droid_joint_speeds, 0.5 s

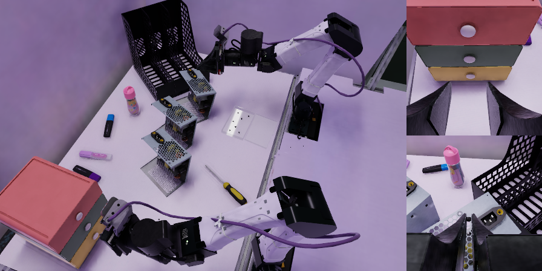R joints 10 73 34 37 -4 6, 403 -218 209, 97 24 -5, 24 -96 -11, 5. L joints 27 79 44 23 31 6, 404 421 201, 98 -7 -18, -7 -100 0, 38. Camera 84 595 942, 21 -57 -80, -94 -35 0

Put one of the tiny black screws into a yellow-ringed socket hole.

[-0.01, 0.12, -0.02, -0.13, -0.01, -0.01, 1.00, 0.00, 0.00, 0.00, 0.00, 0.00, 0.00, 0.54]
